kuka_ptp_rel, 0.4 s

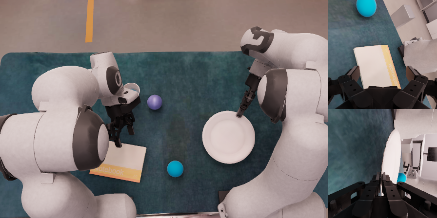R joints -7 32 -8 -116 18 88 51, 347 -273 82, -74 45 -50, -42 26 87, 3. L joints 8 13 -12 -140 -11 103 69, 265 175 99, -75 -15 -64, -63 44 64, 85. Camera 29 45 1151, 31 -2 -95, -6 -100 0

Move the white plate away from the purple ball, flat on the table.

R: PTP_REL {A1 -3.26, A2 0.70, A3 -1.99, A4 -4.54, A5 2.69, A6 4.60, A7 -1.59}
R: GRIP(0.2)
L: PTP_REL {A1 -2.40, A2 -6.46, A3 -4.91, A4 -7.83, A5 -8.74, A6 7.12, A7 12.65}
L: GRIP(85.0)
